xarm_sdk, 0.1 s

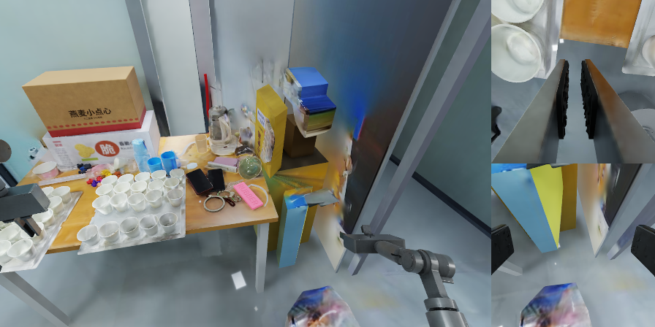R 617 -426 -32, 74 1 -68, 0 -100 -1, 94. L 534 695 122, 0 -1 -100, 29 -96 1, 9. Base. Head 0 37. Camera 59 1 758, 79 0 -61, -1 -100 -1
right.set_servo_cartesian([617.1, -425.7, -32.1, -179.1, -47.3, -0.8])
right.set_gripper_position(850)
left.set_servo_cartesian([534.1, 694.7, 122.5, 179.6, 0.1, 16.9])
left.set_gripper_position(79)
base.move(0.0, 0.0, 0.0)
head.move(0.0, 37.4)

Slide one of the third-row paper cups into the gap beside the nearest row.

right.set_servo_cartesian([617.1, -425.8, -32.1, -179.0, -47.3, -0.9])
left.set_servo_cartesian([534.1, 694.7, 122.4, 179.6, 0.1, 16.9])
left.set_gripper_position(65)
base.move(9.4, -2.6, -0.8)
